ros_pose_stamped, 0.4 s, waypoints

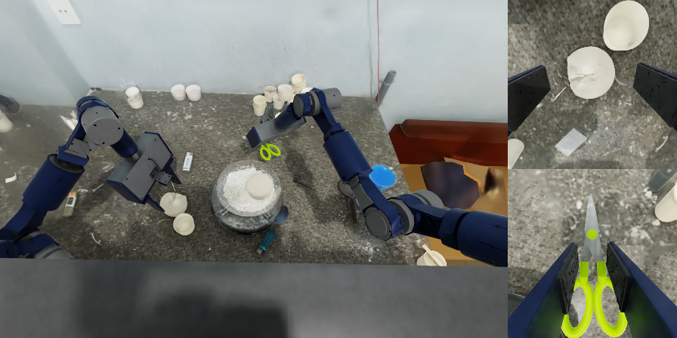R 649 -33 77, 40 23 -89, 50 -87 0, 27. L 430 242 92, -7 -19 -98, -95 30 1, 86. Base. Head 0 57. Camera 120 2 713, 54 -1 -84, 1 -100 2
right_pose: {position: {x: 0.6489, y: -0.0329, z: 0.0771}, orientation: {x: -0.938, y: -0.250, z: -0.231, w: 0.062}}
right_gripper: {position: 0.0272}
left_pose: {position: {x: 0.4304, y: 0.2417, z: 0.0925}, orientation: {x: 0.588, y: -0.802, z: 0.056, w: 0.085}}
left_gripper: {position: 0.0856}
base: {forward: 0.0000, left: 0.0000, turn_left: 0.000}
head: {pan: 0.000, tilt: 1.000}

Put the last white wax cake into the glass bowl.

right_pose: {position: {x: 0.6528, y: -0.0283, z: 0.0757}, orientation: {x: -0.938, y: -0.249, z: -0.232, w: 0.060}}
right_gripper: {position: 0.0000}
left_pose: {position: {x: 0.4317, y: 0.2432, z: 0.0894}, orientation: {x: 0.584, y: -0.805, z: 0.058, w: 0.087}}
left_gripper: {position: 0.0860}
base: {forward: 0.0000, left: 0.0000, turn_left: 0.002}
head: {pan: 0.000, tilt: 0.998}
